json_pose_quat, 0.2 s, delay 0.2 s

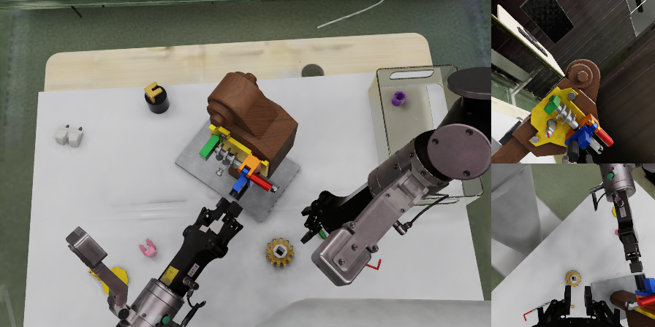R 236 -33 275, -24 49 -84, 72 67 18, 17. L 296 86 214, 80 -59 0, -39 -52 76, 23. Camera 112 64 964, 32 -1 -95, -3 -100 0
{"right": {"position": [0.236, -0.033, 0.275], "rotation": [0.215, -0.359, -0.888, -0.190], "gripper": 0.017}, "left": {"position": [0.296, 0.086, 0.214], "rotation": [0.482, 0.701, 0.078, 0.520], "gripper": 0.023}}

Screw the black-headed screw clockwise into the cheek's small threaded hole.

{"right": {"rotation": [0.215, -0.360, -0.888, -0.190]}, "left": {"position": [0.298, 0.081, 0.207], "rotation": [0.525, 0.690, 0.136, 0.479]}}
